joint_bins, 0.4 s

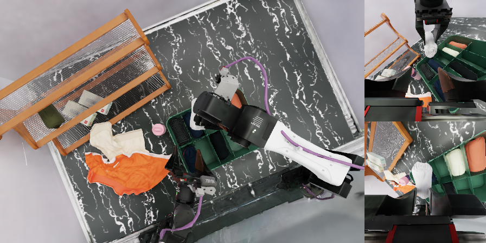R joints 40 120 124 -70 7 71, 361 13 187, 39 15 -91, -47 -82 -34, 31. L joints -46 58 20 35 -13 22, 278 97 182, 85 -53 -7, -51 -77 -38, 77. Camera 349 85 898, 3 -1 -100, -38 -92 0

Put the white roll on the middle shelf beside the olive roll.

128 129 128 129 129 132 68 129 173 152 147 133 130 216
